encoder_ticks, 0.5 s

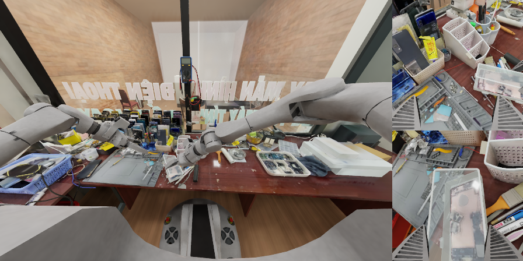R joints 11 -26 -125 -107 144 -3 -21, 224 157 92, 24 58 -78, 38 -79 -48, 95. L joints 81 71 -8 -103 -30 49 -62, 288 351 199, 44 -47 -76, -73 -69 0, 119. Base. Camera -235 25 618, 87 0 -50, 1 -100 0
2179,1750,624,829,3686,2016,1814,95,2968,2857,1961,875,1711,2609,1345,119,0,0,2048

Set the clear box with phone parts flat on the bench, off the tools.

2181,1749,624,827,3685,2019,1813,85,2968,2857,1961,875,1711,2609,1345,119,0,0,2048
